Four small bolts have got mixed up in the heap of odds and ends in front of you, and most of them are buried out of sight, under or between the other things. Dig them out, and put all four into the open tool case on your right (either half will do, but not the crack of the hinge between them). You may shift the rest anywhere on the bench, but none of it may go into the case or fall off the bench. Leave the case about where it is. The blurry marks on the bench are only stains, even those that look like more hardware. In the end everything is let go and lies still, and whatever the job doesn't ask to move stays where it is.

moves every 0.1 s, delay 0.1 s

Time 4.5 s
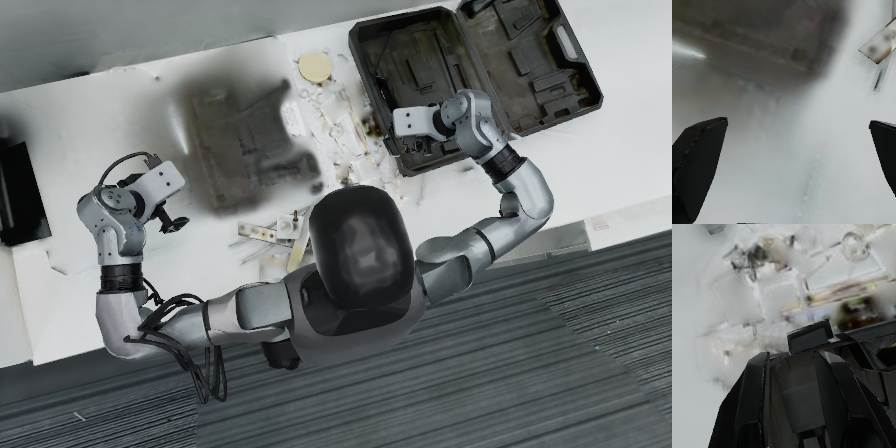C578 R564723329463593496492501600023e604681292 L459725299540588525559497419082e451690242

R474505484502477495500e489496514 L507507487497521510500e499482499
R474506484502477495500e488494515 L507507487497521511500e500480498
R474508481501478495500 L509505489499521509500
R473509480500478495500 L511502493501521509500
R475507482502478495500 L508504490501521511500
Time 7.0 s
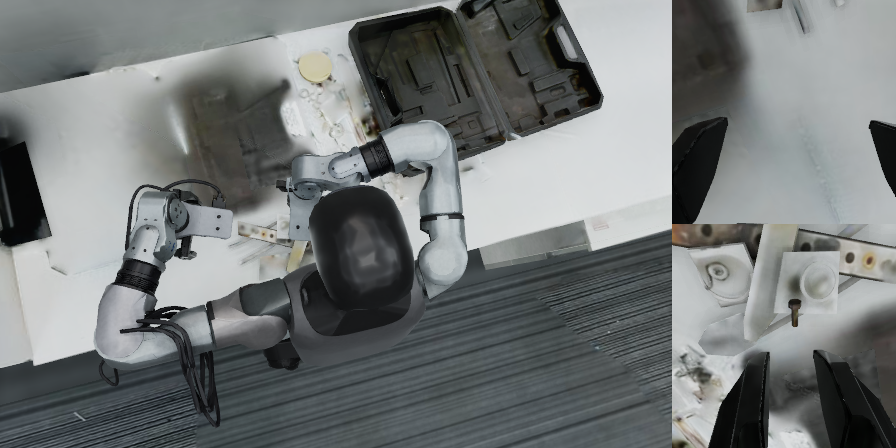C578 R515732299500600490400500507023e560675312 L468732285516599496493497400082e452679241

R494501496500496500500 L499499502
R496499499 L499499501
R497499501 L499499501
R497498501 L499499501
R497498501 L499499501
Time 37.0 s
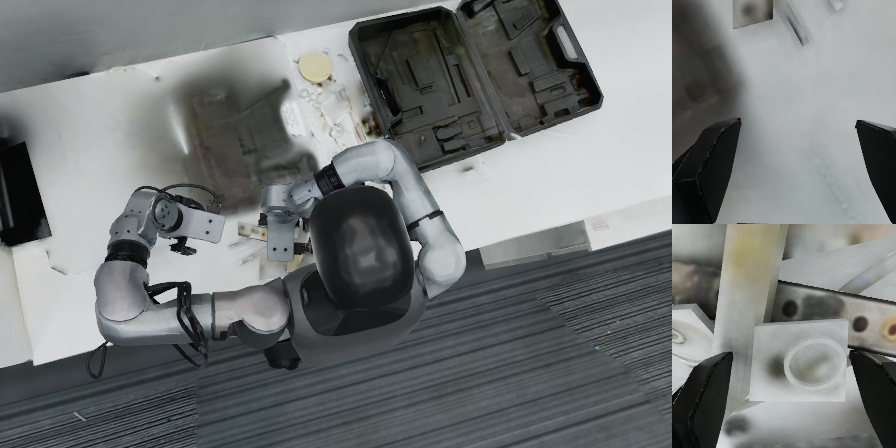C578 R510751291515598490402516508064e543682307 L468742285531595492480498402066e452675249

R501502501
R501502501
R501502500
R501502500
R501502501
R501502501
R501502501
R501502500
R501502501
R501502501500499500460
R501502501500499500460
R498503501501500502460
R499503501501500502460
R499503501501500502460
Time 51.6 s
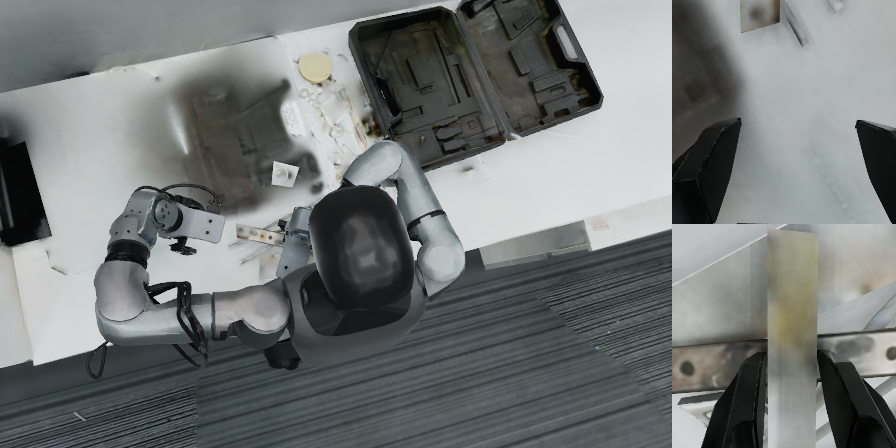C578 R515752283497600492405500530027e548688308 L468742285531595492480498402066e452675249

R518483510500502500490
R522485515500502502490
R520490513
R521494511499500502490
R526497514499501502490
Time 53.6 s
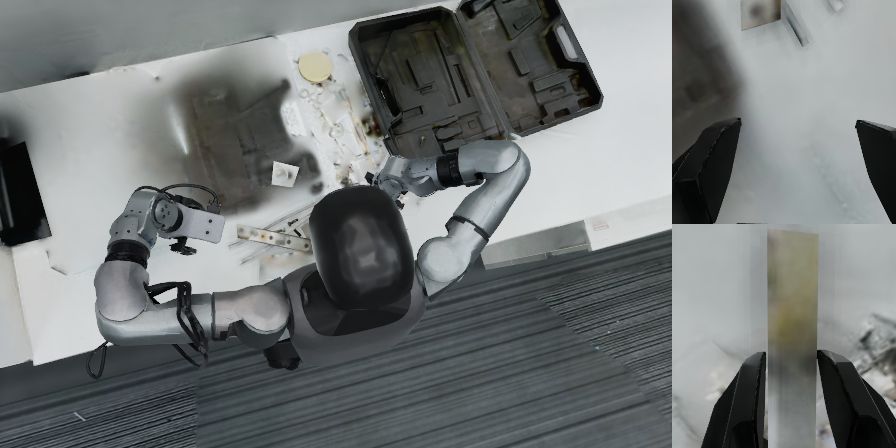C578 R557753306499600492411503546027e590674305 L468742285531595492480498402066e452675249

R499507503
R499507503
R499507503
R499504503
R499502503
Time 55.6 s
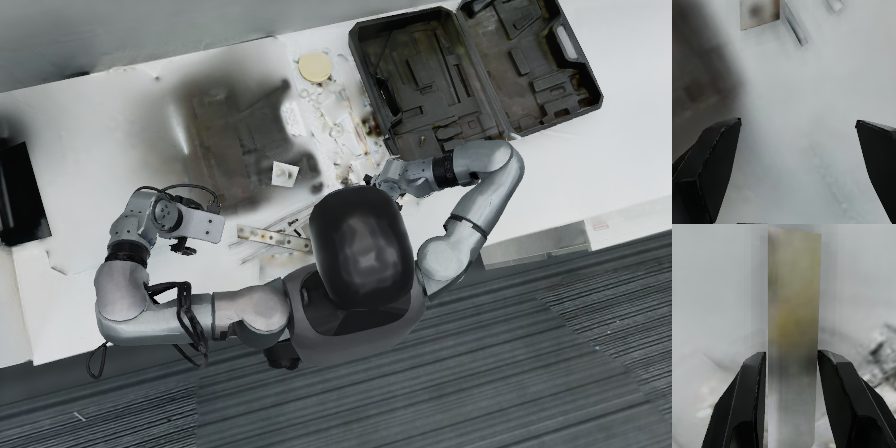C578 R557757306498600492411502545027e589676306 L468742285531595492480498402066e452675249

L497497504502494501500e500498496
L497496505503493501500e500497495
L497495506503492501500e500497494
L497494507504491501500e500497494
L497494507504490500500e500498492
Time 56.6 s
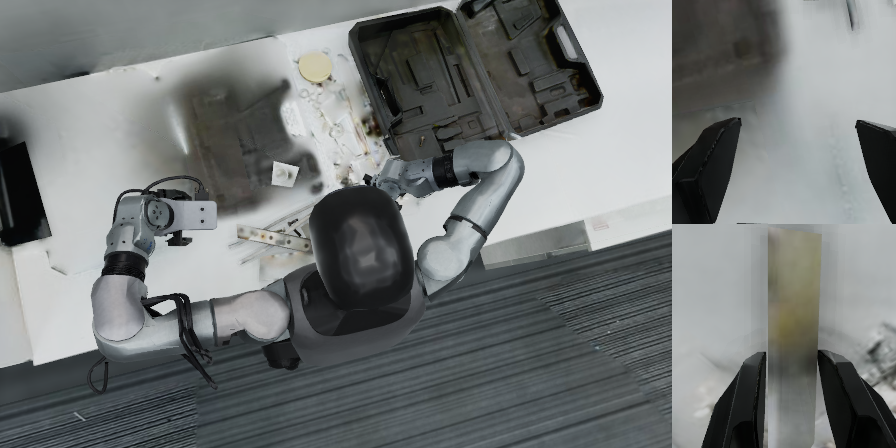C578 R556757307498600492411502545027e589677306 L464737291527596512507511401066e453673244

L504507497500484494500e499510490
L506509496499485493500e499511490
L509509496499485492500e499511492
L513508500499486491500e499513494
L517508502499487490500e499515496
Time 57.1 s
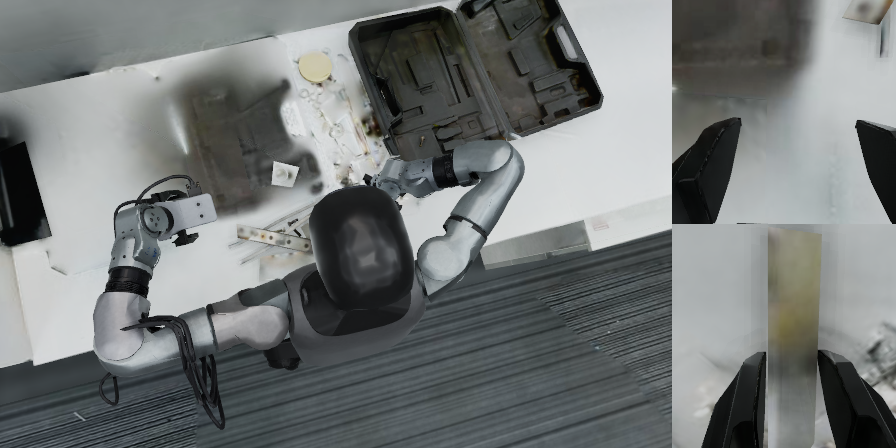C578 R556757307498600492411502545027e589677306 L466737294530592525531515406066e452678239

L521507504499489490500e499517498
L524510501498491489500e499517500
L528509502497493489500e499518502
L532509502497495488500e499519506
L536508502496497488500e499519509
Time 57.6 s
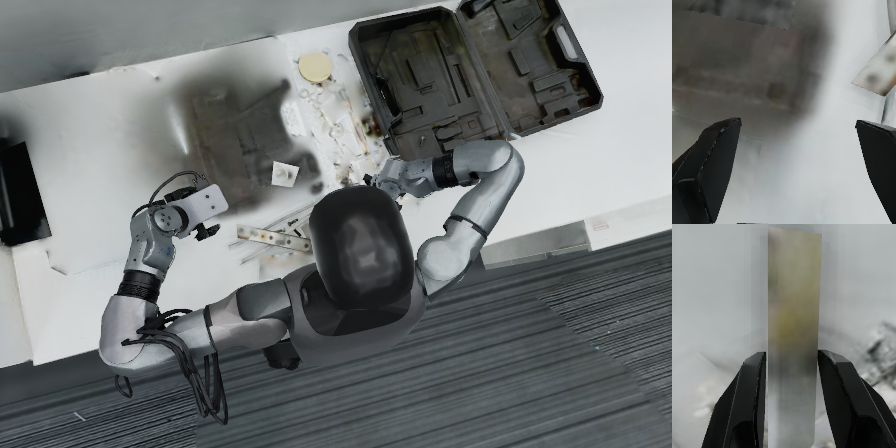C578 R556757307498600492411502545027e589676306 L475738298540585534548512413066e452686238

L539508500495500489500e499518512
L542505499494502490500e500518516
L543505495493505492500e500516518
L543504492493507493500e501514520
L542504489493510495500e501512522
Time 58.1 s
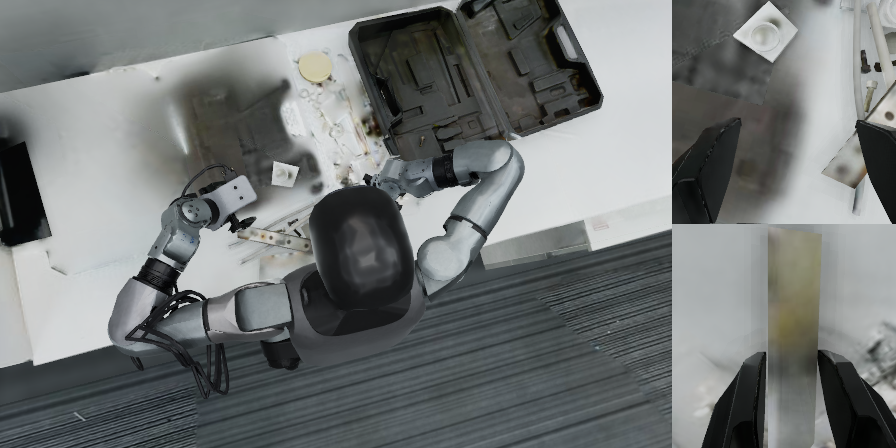C578 R556757307498600492411502545027e589676306 L492738301554578531548502412066e452695245

L541503487493511497500e502510525
L537502484493513500500e503507527
L533503480493514503500e503504527
L528504478494515505500e504502527
L523505476495516507500e505499527
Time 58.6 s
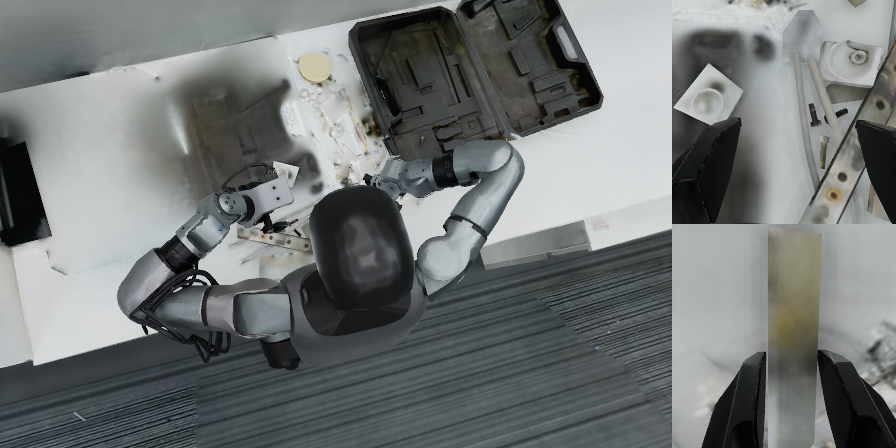C578 R556757307498600492411502545027e589676306 L510737298561578516531496405066e453699257

L518506476496516509500e505497526
L512506476497516511500e506494526
L506507477497515512500e506492525
L500508478498515513500e506490523
L496508481499514514500e507490521
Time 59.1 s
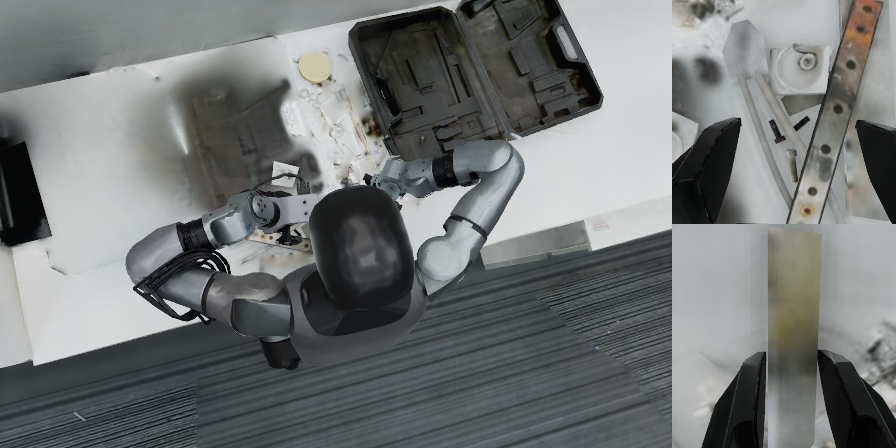C578 R556757307498600492411502545027e589676306 L517738291554584502510496401066e456698268

L493507483500513514500e507489520
L489506486500512515500e507489518
L487506488501510514500e506488515
L486505490501509513500e506489513
L486504492501508512500e505489510
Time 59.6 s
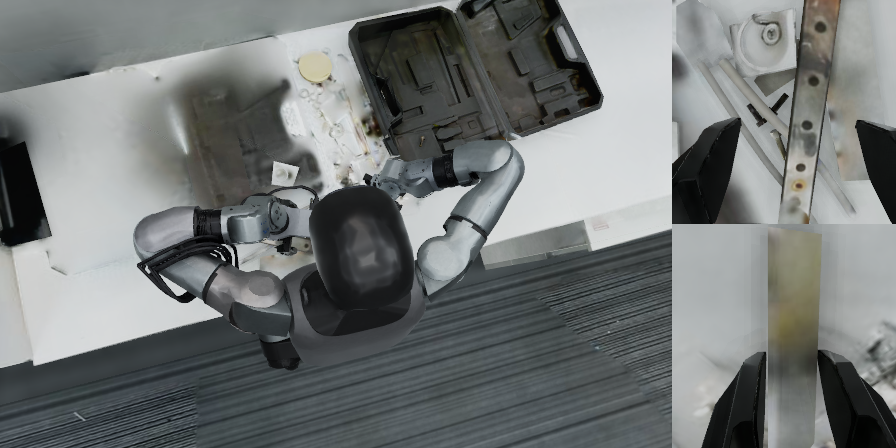C578 R556757307498600492411502546027e589676306 L514740285534594494490498401066e459693277

L487503495502507511500e505491509
L488503496502505509500e504492507
L490502497501503507500e502494504
L493501497500502504500e501496502
L495501498e500499500
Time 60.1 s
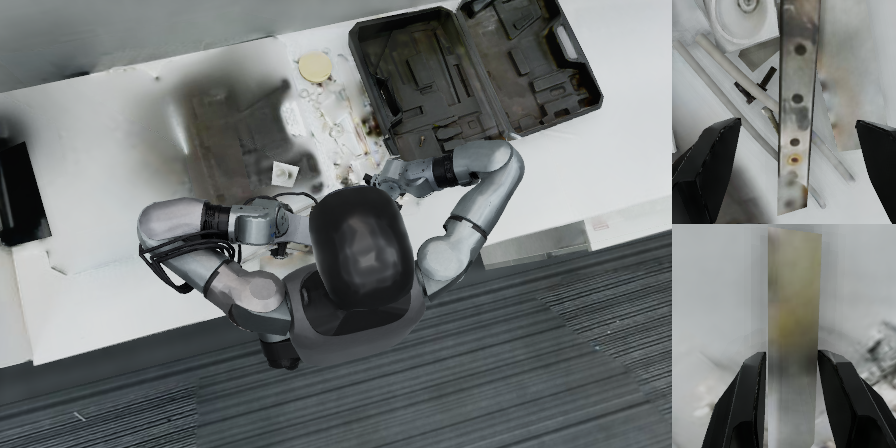C578 R556757307498600492411502546027e589676306 L510741284521598494482498402066e461689281

L497500499
hold
hold
hold
R500500500500500500514 L510509499501501501477
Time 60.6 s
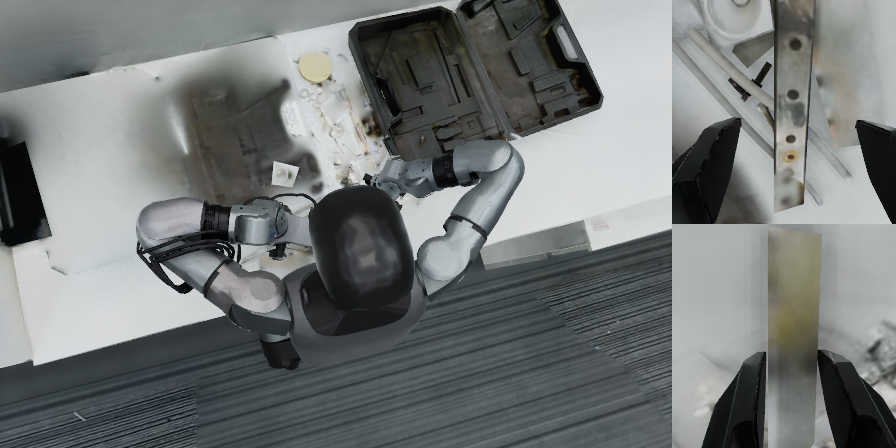C578 R556757307498600492411502546027e589676306 L510741283520598493482497402066e461689281

R500500500500500500514 L522518497501501501477
R500500500500500500512 L517516497500499501488
R500488500 L504517504501496502500e509505506
R500478500 L500519504501497502500e502496503
R499480498 L502517500
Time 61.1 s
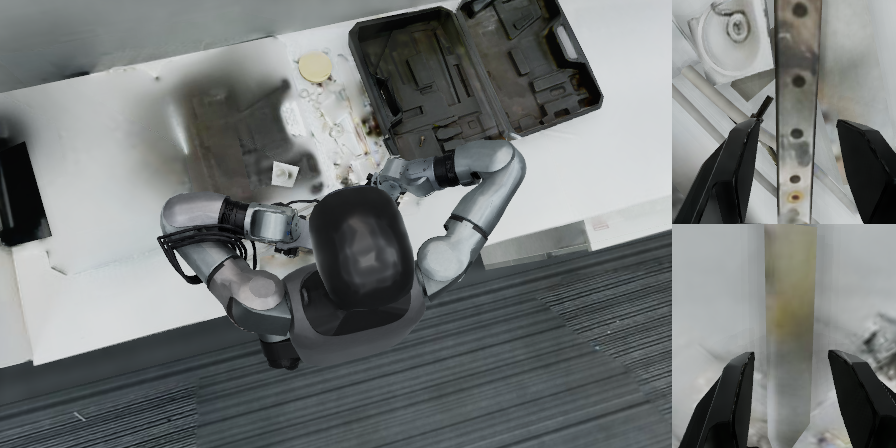C578 R557754308498600494411501546040e590675305 L516748283520598495480499402044e468697286

R498483495498504501500 L501514498
R499484496498508501500 L500511501
R499483498499509500500 L500510503
R499487498499507500500 L500508502e501493503
R501490498499506500500 L500504502e502490505
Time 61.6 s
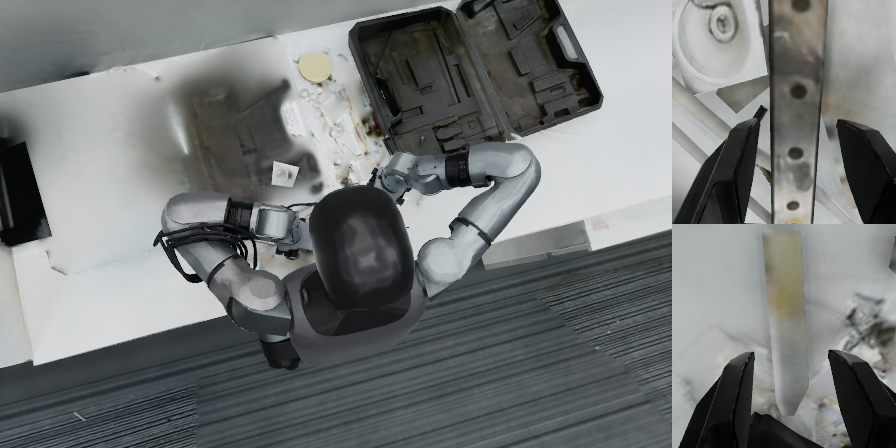C578 R557746308497600494415501553040e593670302 L516753282520598494481498402044e468697286

R503492499500506500500 L499502500
R503492500500506500500 L499502497
R503492500500506500500
R503493500499506500500
R503494499499506500500
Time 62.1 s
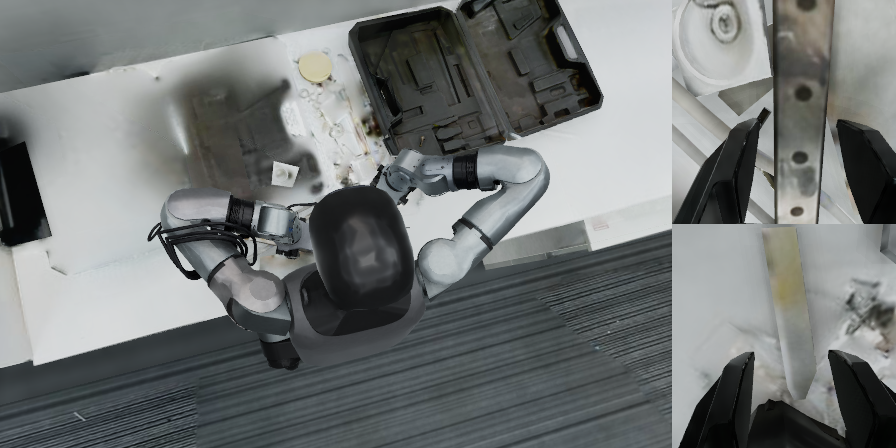C578 R558743308497600494420501560040e595668300 L516754282520598494481498402044e468694287

R501496500500504501500 Le501494503
R500498500 Le501494503
hold
hold
hold
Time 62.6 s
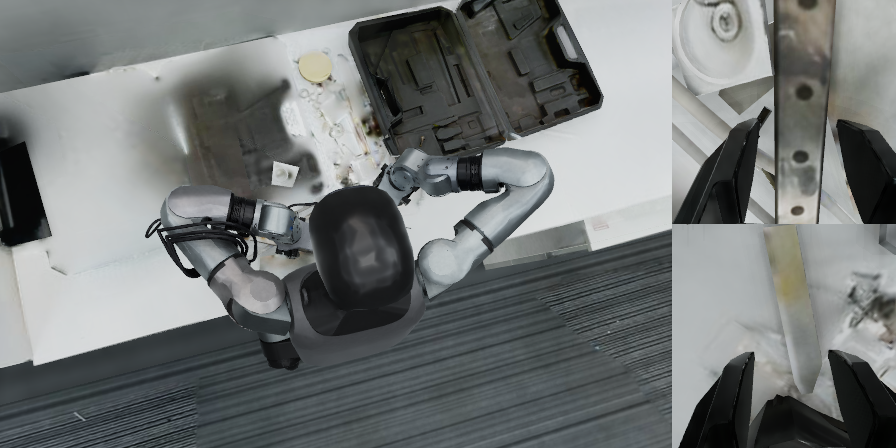C578 R559742307496600494423501563040e596667299 L516754282520598494481498402044e469693288

hold
L500500500500500500460
L500500500501500500460
L500500500500500500471
L500500500500500500472
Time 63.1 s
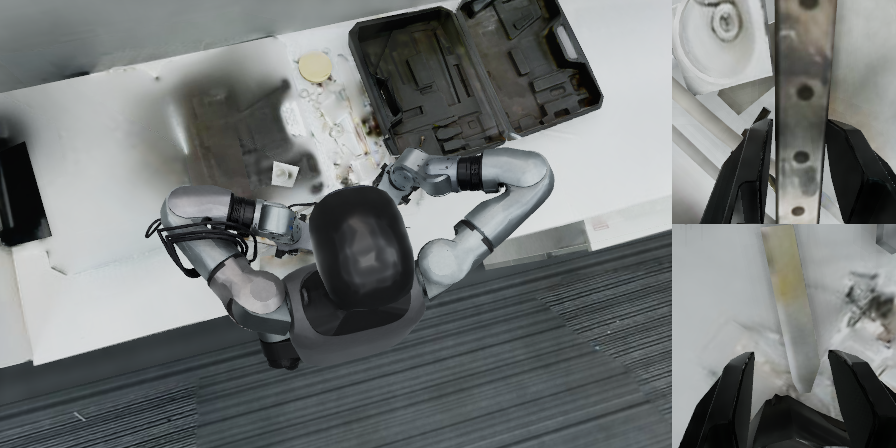C578 R559741308496600494423500564040e596667299 L516754282520598494481498402029e469693288

L500500500500500500472
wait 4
R500500500499500500508 L497491500
R500500500499500500508 L494482500
L481481499500502500490
L470486497500503500490
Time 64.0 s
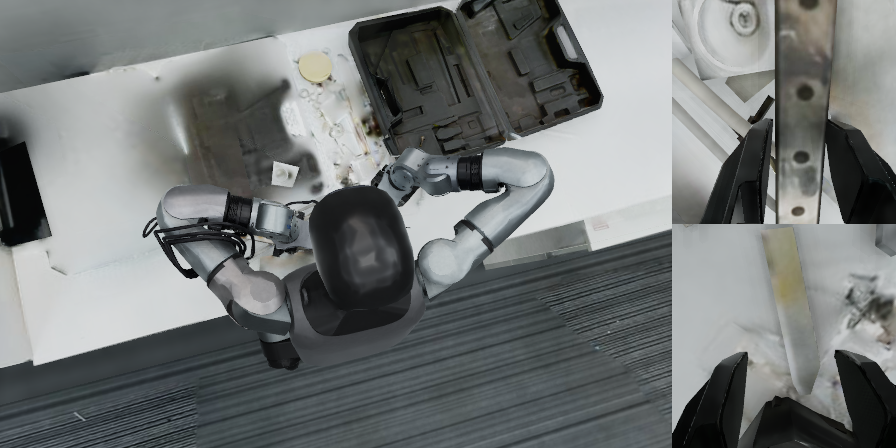C578 R559741308495600494423501564047e596667299 L514751283519598495482498402029e466690286

L473492499501504499490
L474496497501506498490
L470499496500506498490
L464501497501506499490
L465501496500508499490
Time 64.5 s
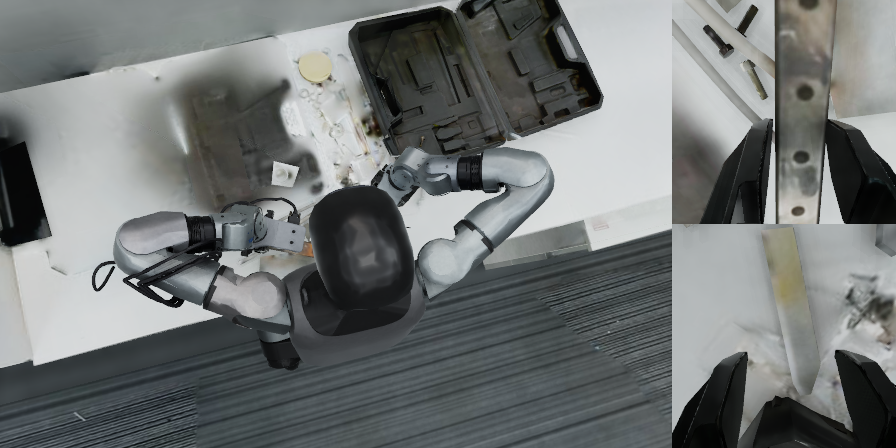C578 R559741308495600493423501564047e596667299 L499747282519598495482498402029e455679271

L463502497500507500490
L463501497500507500490
L462502497500507500490
L460501497500506500490
L461501497499505500490
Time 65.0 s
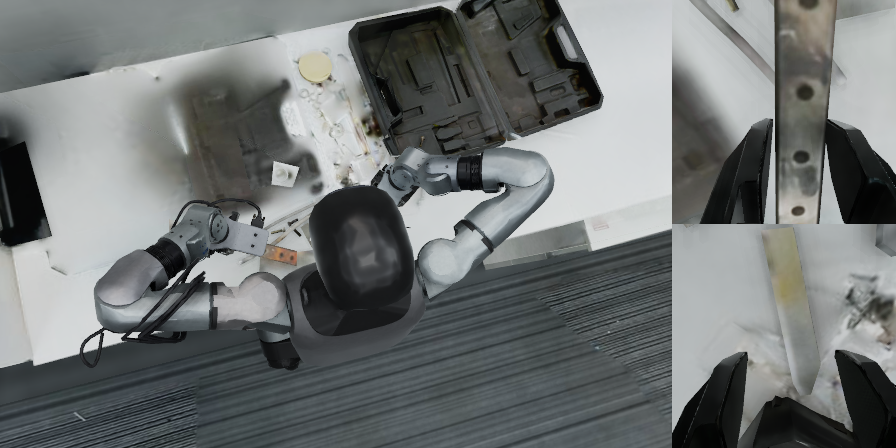C578 R559741308496600493423501563047e595668299 L482747282520598494476499403029e452675253

R486500497501502500500 L460502496499505500490
R472500494501505500500 L459502496499505500490
R464500493501508500500 L458501496499504500490
R464499494501511499500 L459501495499504500490
R464498495501512499500 L458501495499503500490
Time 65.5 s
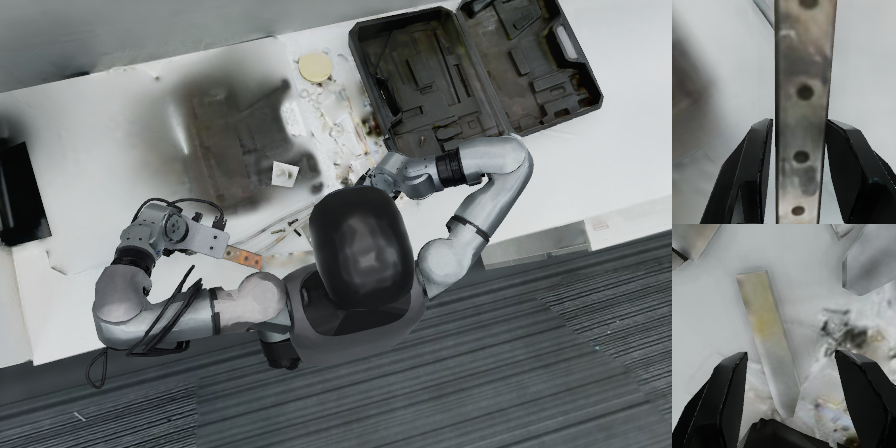C578 R549742305496600493425501566047e587670306 L465747281520598493470499404029e452675249

R463498496501511499500 L458502496499503500490
R463498498502512500500 L462507497
R462497498502512500500 L467512496500502501490
R466497499502511500500 L472514495
R476497502502509500500 L479510495
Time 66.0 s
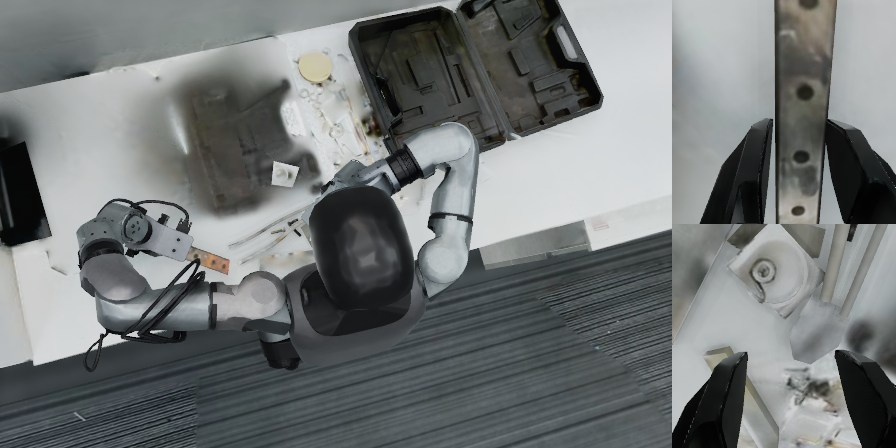C578 R532742300496600492434503575047e569677312 L450750280520598492466499406029e451677254

R480497503502507500500 L487509496
R481497502502506501500 L492508497
R481498501502505501500 L495508496
R485498502502505501500 L495507496
R488498503502504501500 L496506496
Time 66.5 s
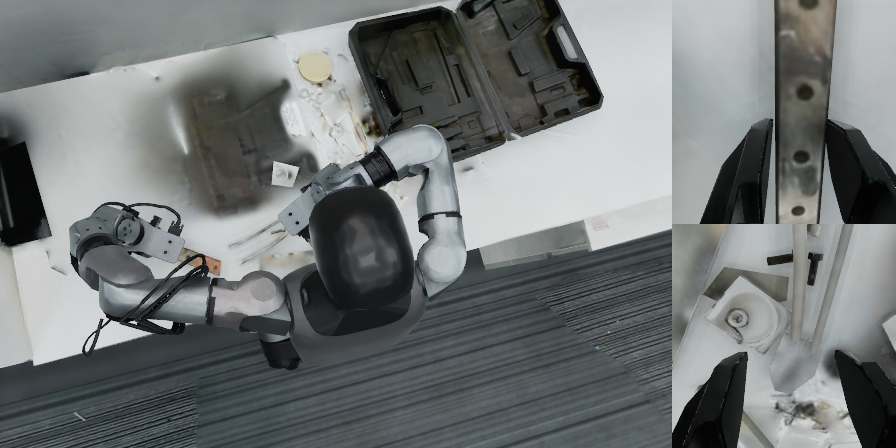C578 R523742298496600493440503580047e559681312 L447754280520598493465500406029e451680258

R490498503502503501500e489493498 L495505496
R490498502502503500500e489491498 L495505496
R491498501 L495505495
R491499500500502500500 L496505495
R492498503 L496504495
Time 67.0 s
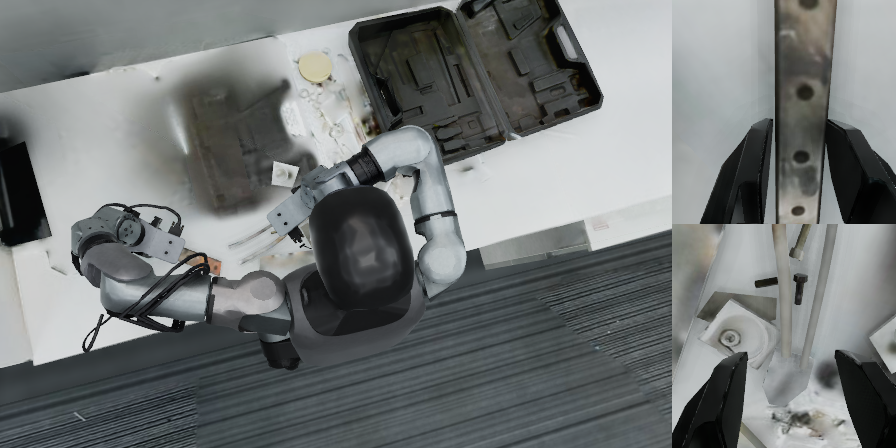C578 R519742298496600494444503583047e554680311 L447756280520598493466500406029e451681259

R495498503 L496502495
R497498504 L495501495
R498498503 L495501495
R498498503 L495501495
R498498503 L496501495
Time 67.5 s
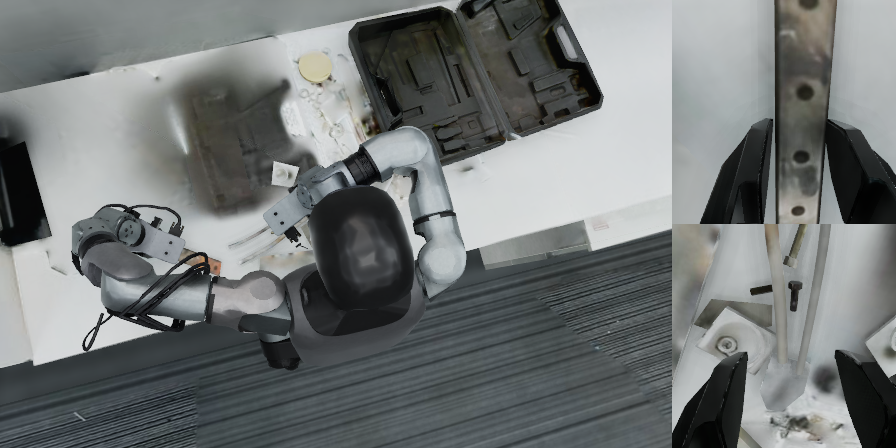C578 R517742298495600494444503583047e553680311 L446757280520598493466500406029e451681260

R498498503 L497501495
R498498503 L497501495
R499498503 L497501495
R499498504 L496501495
R499498504 L496501495
R499498504 L497500496
R499498504 L497500497
R499498504 L497500497
R499498504 L497500498
R499498504 L497500498
R499498504 L497500498
R499498504 L498500498
R499498504 L498500498
R499498504 L498500498
R499498503 L498500498
R499499502 L498500498
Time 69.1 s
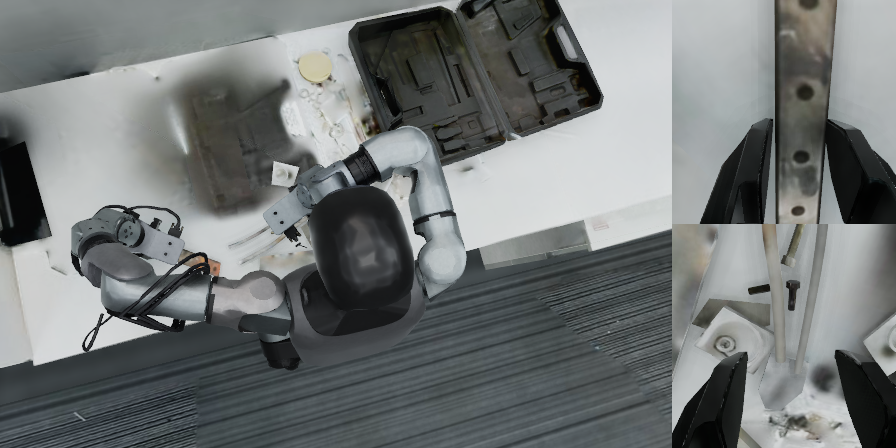C578 R517742298495600494445502583047e553680311 L446757280519598492466500406029e451681259

L498500498
L498500498
L499500498
hold
hold
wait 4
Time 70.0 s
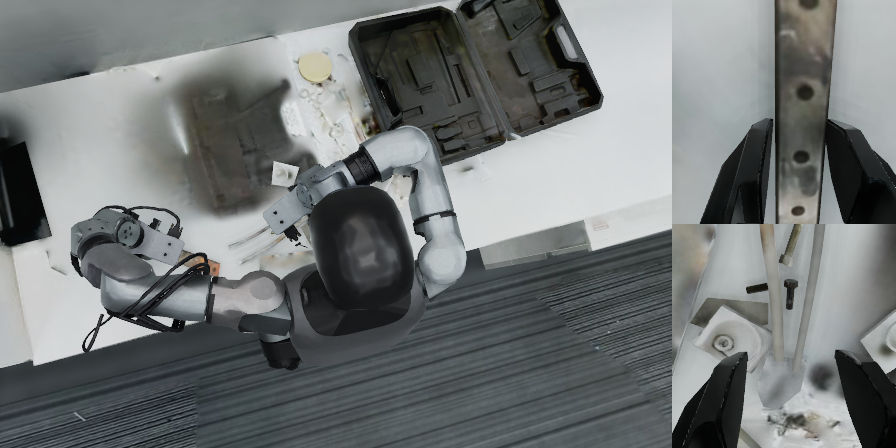C578 R517742298495600495444502583047e553679311 L446757279519598492466499406029e451681259

hold
R495514497501502500500 L500500500500501500514
R491528495501503500500 L500500500500501500514
R494525497500504500500 L500500500500501500512
R498521503501503500500 L500487501
R500520502 L500476501
R500519500 L502476501
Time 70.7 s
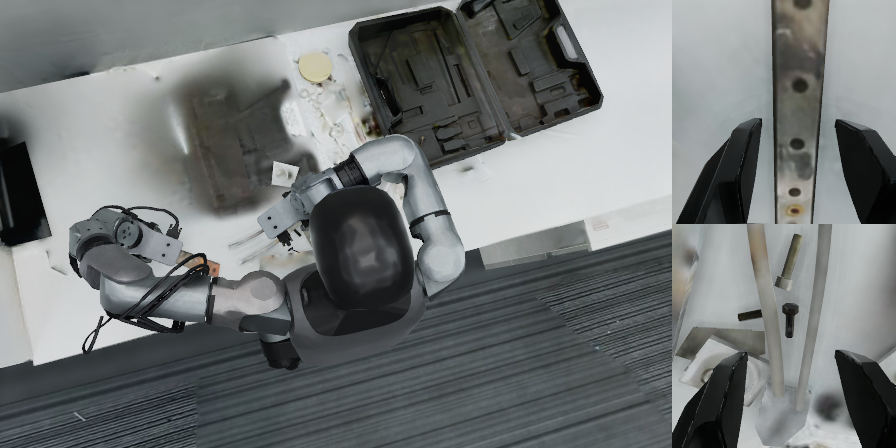C578 R515749297495600495447501585047e550686310 L445756279518598492465498406042e451681259

R500513500 L506480502
R500509499e498500499 L505482503
R501507499e498499500 L504482504
R502505498 L504485504
R502504497 L504488504
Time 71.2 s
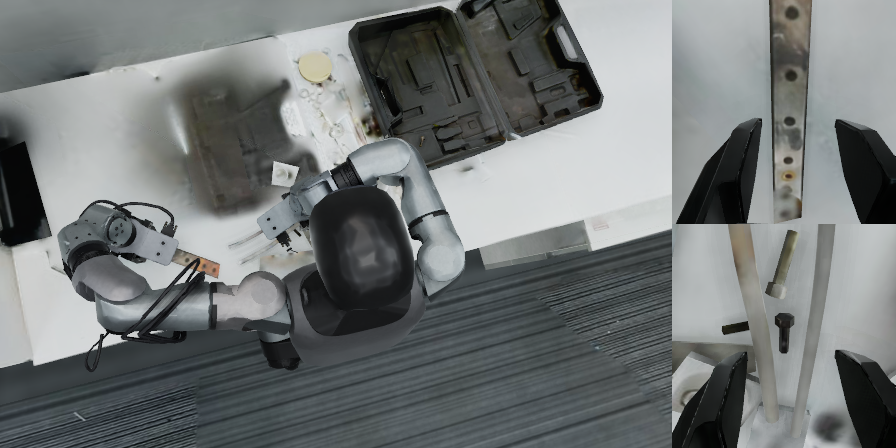C578 R514755298494600497447500585047e550688309 L444746278517598491465497406042e451676254

R501504497 L504489504
R501504497 L504490504
R501504497 L504490505
R502504498 L504490505
R502503498 L503492505
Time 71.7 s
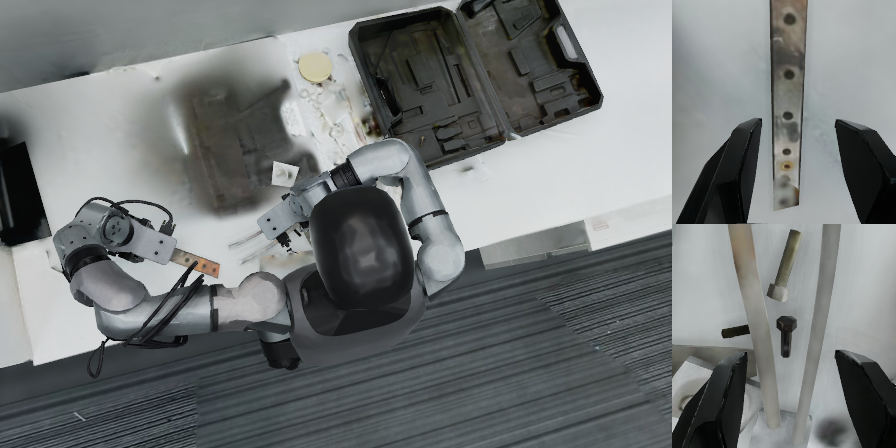C578 R515756298494600496447500585047e549688309 L445742278518598490465497406042e451675251

R502503498 L503495505
R501502498 L503498505
R501502498 L503498505
R501501498 L503498505
R502501498 L503498505
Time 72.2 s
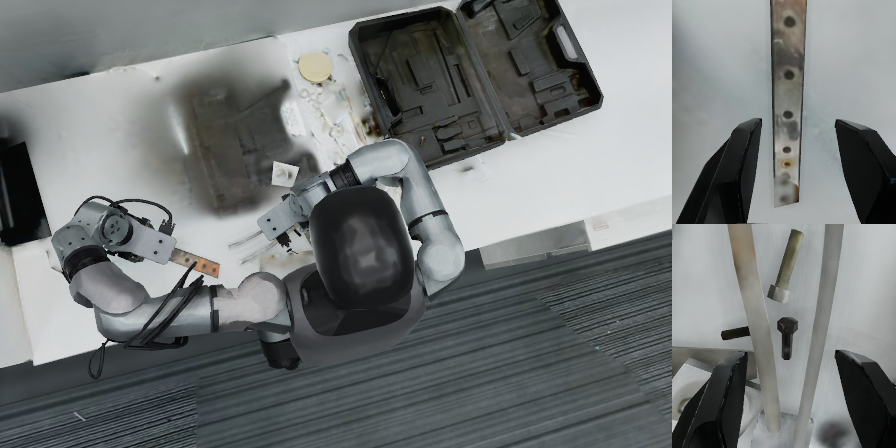C578 R515757298494600496447501585047e549689309 L445741278518598490465497406042e452675251

R502501498 L502498505
R502501498 L502498505
R501501498 L502498505
R501501498 L502498505
R501501498 L502498505
R501501498 L502498505
R501501498 L502499504
R501501498 L501500503
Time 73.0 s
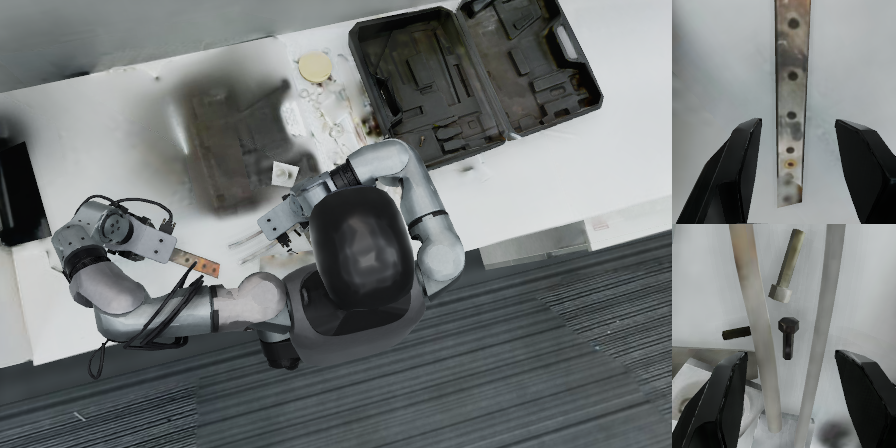C578 R515757298495600496447501585047e549689309 L445740279519598491465498406042e452675251

R501501498
R501501498
R501500499500500500460
R501500499500500500460
R500500499500500500468
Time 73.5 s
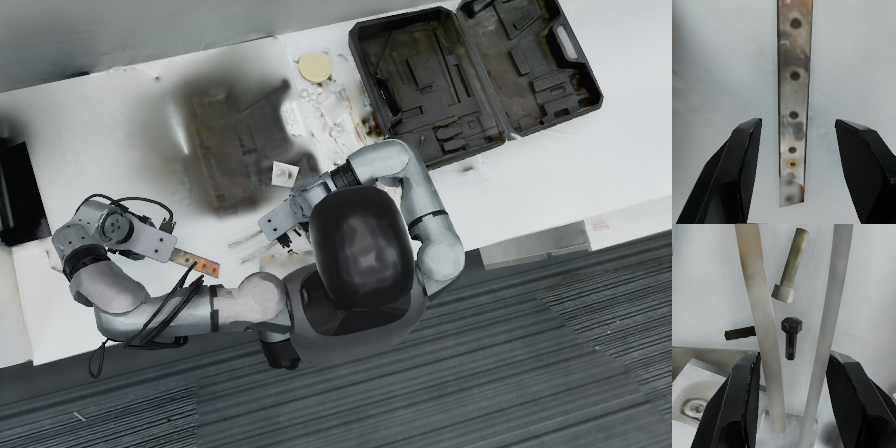C578 R515757297495600496447501585032e550689309 L445740279519598491465498406042e452675251

R500500500500501500469
R500500500500501500469
R499500500499501500469
hold
hold
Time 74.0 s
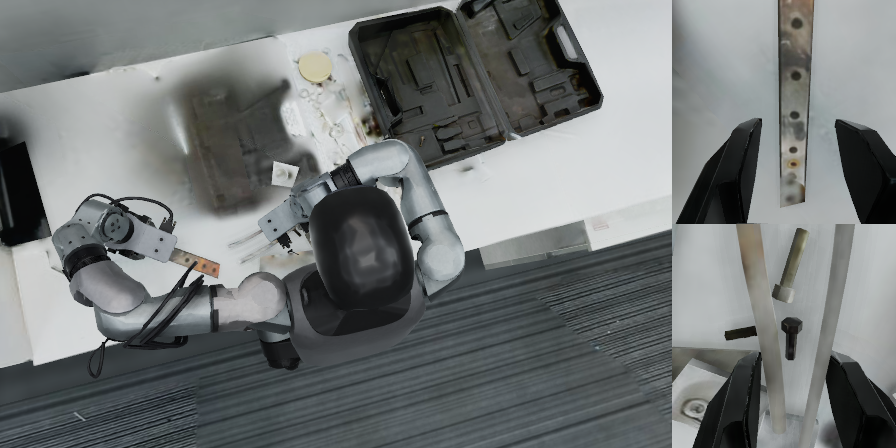C578 R515757297495600496447501585032e550689309 L445740279519598491465498406042e452675251

hold
hold
R500490501
R500479503
R500477516501503500490
R499481528501506501490
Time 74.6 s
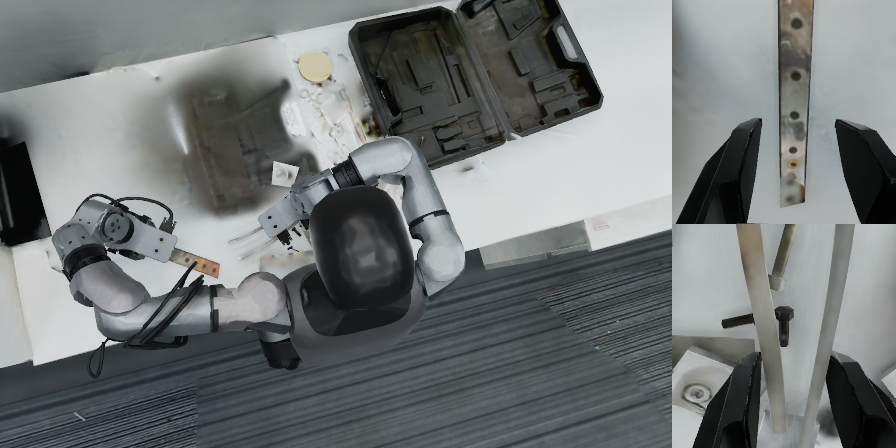C578 R515755299495600496448501585032e550687309 L445740279519598491465498406042e452675251

R499487531501507501490
R499492536502508502490
R500496539503508501490
R500498545504509502490
R499498533503506501490
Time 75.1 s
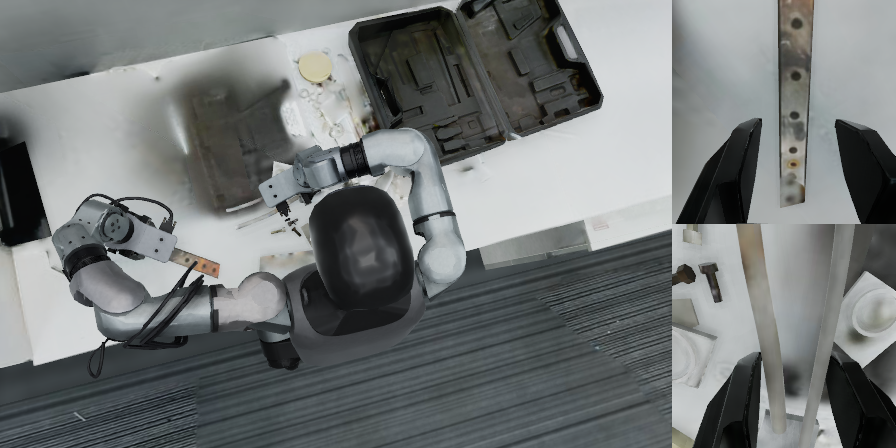C578 R516750312494600497459500591032e553681311 L445740279519598491465498406042e452675251

R500497534503507501490
R500497538503508501490
R500496546505510501490
R500496534504507501490
R501499531504506500490
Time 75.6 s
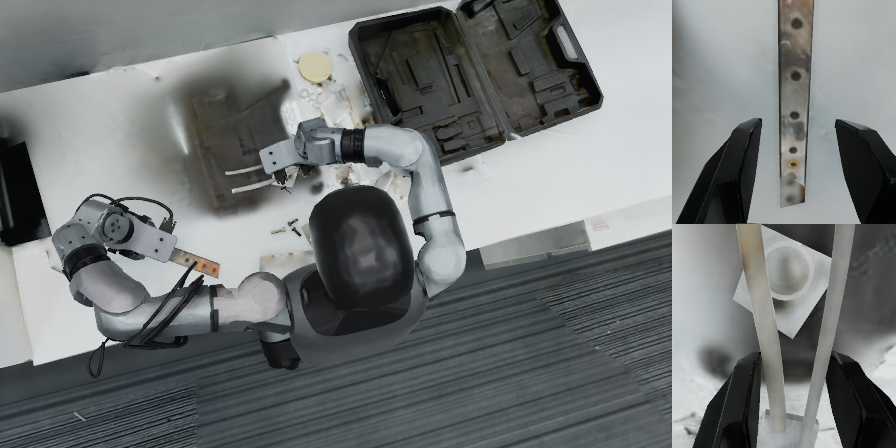C578 R516750327492600500471497596032e553682311 L445740279519598491465498406042e452675251

R501502529503506500490
R502503531504506500490
R504502529503506500490
R504500524503505500490
R503502517503503500490
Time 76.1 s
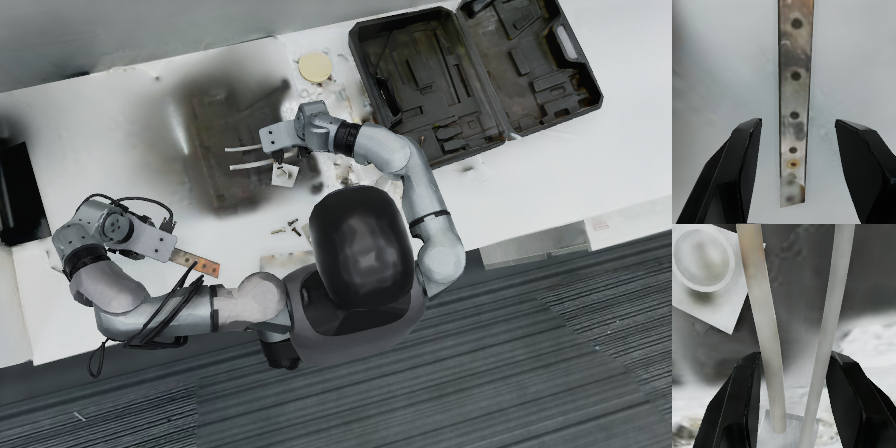C578 R515752336491600502478496598032e549685309 L445740279519598491465498406042e452675251

R504504512503501499490
R503506508
R503505509
R503504509
R504504509503501499490
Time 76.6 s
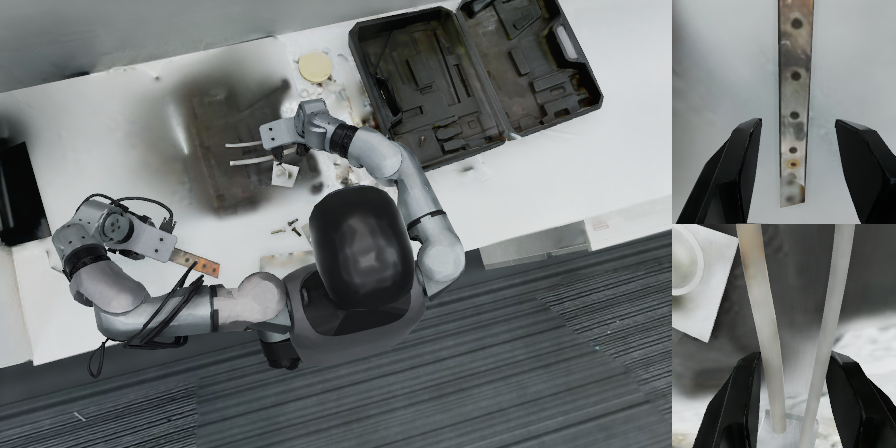C578 R515755338491600503480496598032e547688308 L445740279519598491465498406042e452675251

R504503508
R503500507
R503500506
R504500505
R504499505
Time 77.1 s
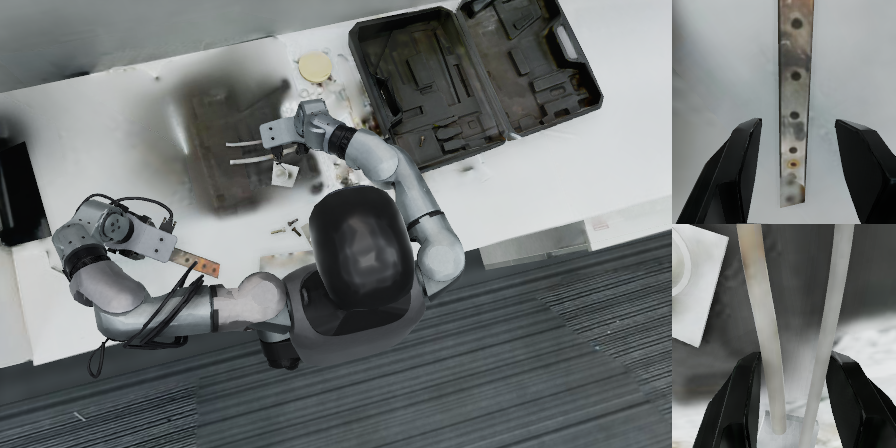C578 R515757339491600503480495598032e546690307 L445740279519598491465498406042e452675251

R504499505
R504499505
R504499505
R504499505
R504499505
R504499505
R504499505
R504499505
R504499505
R504499505502500499514
R504499505502500499514
R504500504501500499512
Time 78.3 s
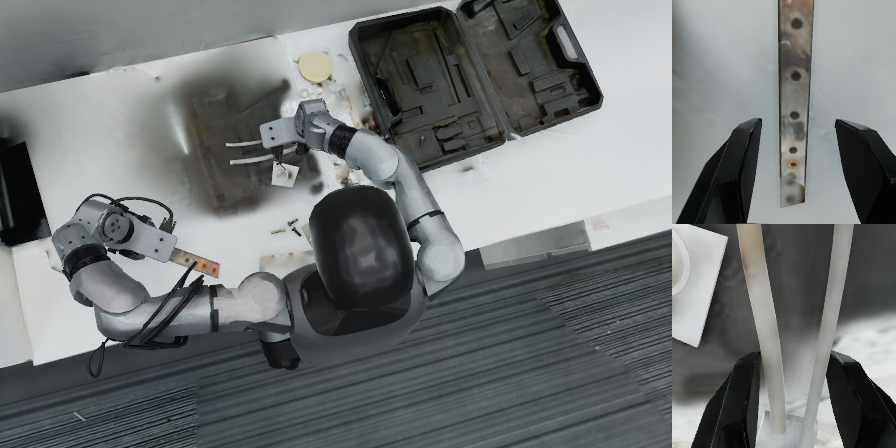C578 R515757339491600503480495598033e546690307 L445740279519598491465498406042e452675251

R503499504
R504499505
R504499504
R504499504
R503484503
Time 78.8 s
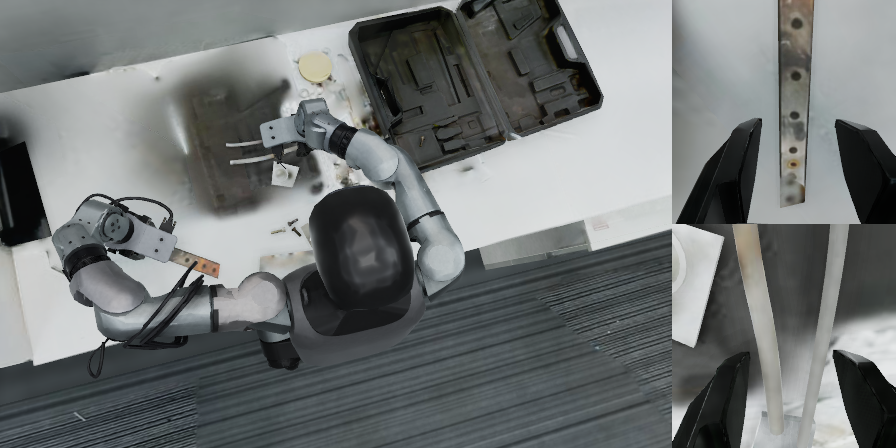C578 R515757339490599503480495598045e547689307 L445740279519598491465498406042e452675251

R503468503
R498462485500500498500
R493467465
R492481455498498498500
R492492454498498499500
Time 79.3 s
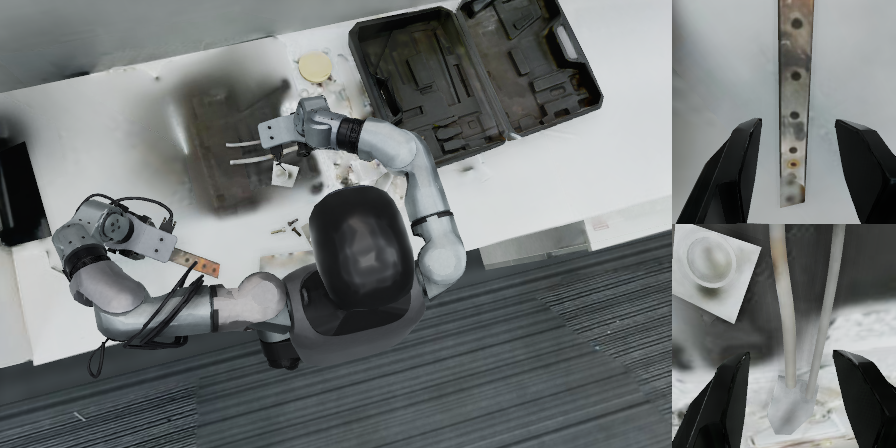C578 R515745333492600503479495598045e550680310 L445740279519598491465498406042e452675251

R494497461
R493497463499500500500
R493498462498500499500
R493498462
R494497462499500499500
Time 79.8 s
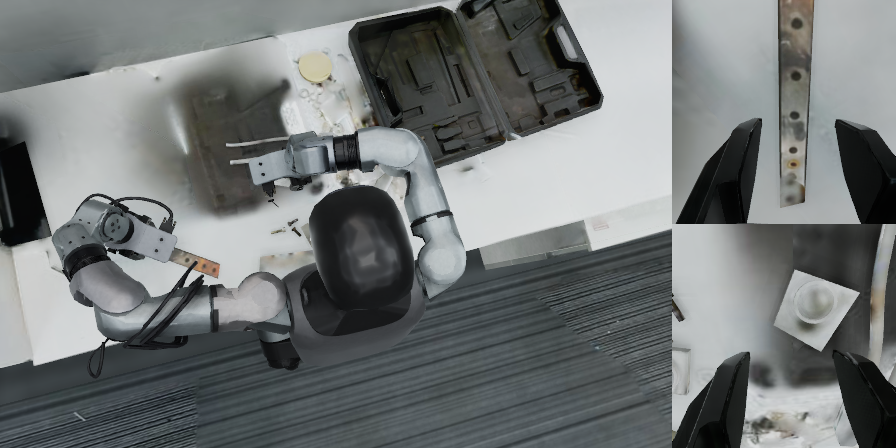C578 R512744317493600501477497597045e550680310 L445740279519598491465498406042e452675251

R494497463499500499500
R494496466
R496496478499500500500
R498496483
R498497485e494498497
